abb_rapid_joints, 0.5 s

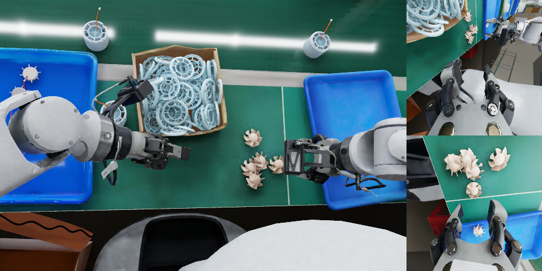R joints -12 -21 -25 -119 -45 -17 37, 250 -196 65, 4 33 -94, 99 -10 1, 56. L joints 37 -23 -5 -111 -36 -5 -38, 252 101 174, -8 -83 -54, -5 -54 84, 47. Camera 152 181 863, 19 -19 -96, -3 -98 19
T_ROB_R: MoveAbsJ [-12.2,-21.4,-25.5,-118.6,-45.4,-16.8,37.1], vmax, fine, tool0;
T_ROB_R: g_MoveTo 56.2;
T_ROB_L: MoveAbsJ [36.7,-22.6,-4.7,-110.5,-35.7,-5.4,-38.5], vmax, fine, tool0;
T_ROB_L: g_MoveTo 46.6;

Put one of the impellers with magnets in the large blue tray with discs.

T_ROB_R: MoveAbsJ [-12.7,-25.3,-25.2,-119.0,-44.2,-14.2,40.1], vmax, fine, tool0;
T_ROB_R: g_MoveTo 57.0;
T_ROB_L: g_MoveTo 46.0;
